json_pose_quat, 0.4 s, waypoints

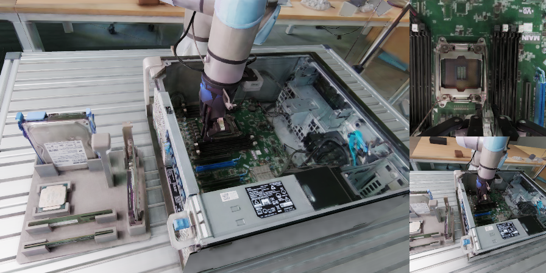R 368 -84 48, 3 0 -100, 100 0 3, 14. Camera 724 -273 496, -59 30 -75, 29 95 15
{"arm": {"position": [0.368, -0.084, 0.048], "rotation": [0.008, 0.708, 0.706, 0.011], "gripper": 0.014}}

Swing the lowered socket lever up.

{"arm": {"position": [0.367, -0.085, 0.046], "rotation": [0.035, 0.707, 0.706, 0.035], "gripper": 0.016}}
